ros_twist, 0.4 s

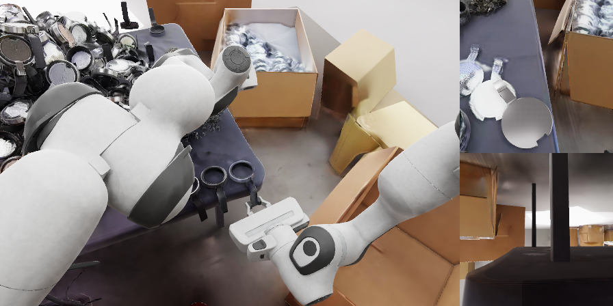R 437 -84 -36, 88 47 -8, -47 88 0, 20. L 780 22 74, 56 19 -81, 29 -96 -2, 76. Camera 32 -32 696, 62 2 -78, 2 -100 -1

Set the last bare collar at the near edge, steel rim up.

right_twist: {linear: {x: -0.009, y: 0.000, z: 0.041}, angular: {x: 0.00, y: -0.01, z: 0.03}}
right_gripper: {position: 0.045}
left_twist: {linear: {x: 0.000, y: 0.000, z: 0.000}, angular: {x: 0.00, y: 0.00, z: 0.00}}
left_gripper: {position: 0.076}
